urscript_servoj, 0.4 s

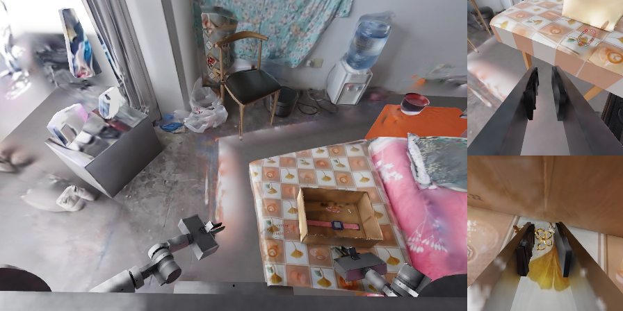R joints 73 -58 -104 -77 -17 19 51, 378 -474 15, 69 12 -71, 18 -98 0, 21. L joints 87 96 -61 -61 1 14 10, 445 60 100, 51 -67 -54, -79 -61 -1, 14. Torso joints 13. Base. Camera 64 0 1046, 64 1 -77, 1 -100 0
servoj([1.2798, -1.0163, -1.8129, -1.3411, -0.3029, 0.3285, 0.8877]) # right
rq_move(198) # right
servoj([1.5237, 1.6699, -1.0671, -1.0570, 0.0137, 0.2480, 0.1713]) # left
rq_move(218) # left
set_torso([0.013])
set_base([0.000, 0.000, 0.0000])

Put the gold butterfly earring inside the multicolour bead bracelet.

servoj([1.2800, -1.0164, -1.8133, -1.3407, -0.3029, 0.3275, 0.8882]) # right
rq_move(222) # right
rq_move(217) # left
set_base([0.000, 0.000, 0.0004])
